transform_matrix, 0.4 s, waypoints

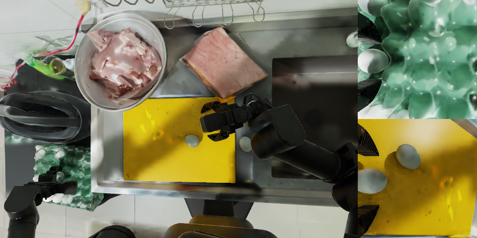R 278 46 223, -16 55 -82, 96 28 0, 80. L 22 731 102, -3 32 -95, -100 4 4, 61. Camera 299 7 1081, -1 16 -99, 1 -99 -16
right matrix: -0.226 0.960 -0.163 0.278 0.786 0.279 0.551 0.046 0.575 -0.004 -0.818 0.223; gripper: 0.080
left matrix: -0.050 -0.998 -0.025 0.022 -0.946 0.040 0.323 0.731 -0.322 0.040 -0.946 0.102; gripper: 0.061

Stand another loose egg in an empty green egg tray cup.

right matrix: -0.226 0.960 -0.162 0.277 0.786 0.278 0.552 0.046 0.575 -0.002 -0.818 0.223; gripper: 0.061
left matrix: -0.051 -0.998 -0.026 0.022 -0.946 0.040 0.322 0.731 -0.321 0.041 -0.946 0.102; gripper: 0.062
